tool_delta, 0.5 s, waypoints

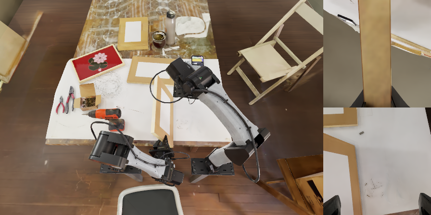R 104 631 408, 12 86 50, 99 -6 -14, 78. L -7 822 260, 13 29 95, -92 39 1, 19. Camera 933, -2 89 46, 100 2 0

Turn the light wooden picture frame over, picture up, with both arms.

R449396504501506490501 L494494507495500538481
